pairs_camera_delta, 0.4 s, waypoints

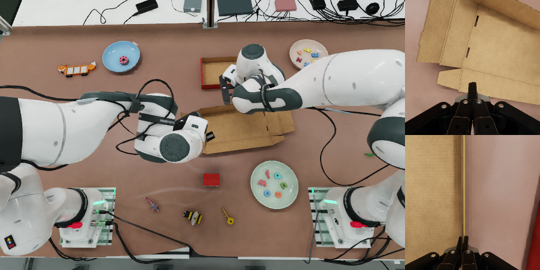R 170 -141 972, 3 34 94, -13 -93 34, 4. L 0 25 841, 19 -2 98, 87 -45 -18, 0. Camera 938, -2 -33 -94

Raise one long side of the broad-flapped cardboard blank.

R: position x=-1 y=+1 z=-1 rotation rx=+0.2 ry=+0.1 rz=+0.3 grip=-4 | L: position x=+5 y=-2 z=-6 rotation rx=+0.9 ry=+0.2 rz=+2.6 grip=+1
